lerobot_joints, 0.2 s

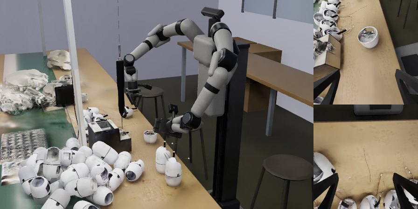R joints -45 71 -59 -104 -60 -55 -34, 338 -256 117, -3 16 -99, 5 99 16, 89. L joints -61 58 -104 -76 18 -50 -16, 329 170 124, 12 -83 -55, -93 9 -34, 89. Camera 930 1692 857, -33 -88 -34, -94 35 0
{"right_j1.pos": -45.2, "right_j2.pos": 70.6, "right_j3.pos": -59.4, "right_j4.pos": -103.5, "right_j5.pos": -60.3, "right_j6.pos": -55.4, "right_j7.pos": -34.0, "right_grip.pos": 98, "left_j1.pos": -61.2, "left_j2.pos": 57.7, "left_j3.pos": -104.3, "left_j4.pos": -76.5, "left_j5.pos": 18.4, "left_j6.pos": -50.0, "left_j7.pos": -16.2, "left_grip.pos": 99}

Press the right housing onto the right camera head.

{"right_j1.pos": -44.6, "right_j2.pos": 73.7, "right_j3.pos": -59.6, "right_j4.pos": -107.2, "right_j5.pos": -66.8, "right_j6.pos": -53.5, "right_j7.pos": -31.1, "right_grip.pos": 100, "left_j1.pos": -58.6, "left_j2.pos": 57.4, "left_j3.pos": -104.5, "left_j4.pos": -78.1, "left_j5.pos": 21.1, "left_j6.pos": -49.6, "left_j7.pos": -14.2, "left_grip.pos": 100}
